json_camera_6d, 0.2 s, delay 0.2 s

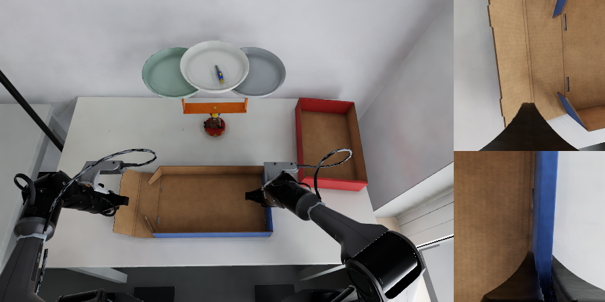R 120 146 855, -4 31 95, 100 0 4, 9. L -289 140 744, 20 30 93, 98 -3 -20, 0. Camera 850, 3 -48 -87
{"right": {"position": [0.120, 0.146, 0.855], "rotation": [-0.009, -0.952, 0.306, 0.999, 0.004, 0.044], "gripper": 0.009}, "left": {"position": [-0.289, 0.140, 0.744], "rotation": [0.032, -0.952, 0.304, 0.980, -0.031, -0.199], "gripper": 0.000}}

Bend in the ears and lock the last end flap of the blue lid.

{"right": {"position": [0.121, 0.151, 0.859], "rotation": [0.001, -0.946, 0.323, 0.999, 0.012, 0.033], "gripper": 0.000}, "left": {"position": [-0.309, 0.130, 0.755], "rotation": [0.045, -0.953, 0.299, 0.934, -0.067, -0.351], "gripper": 0.000}}
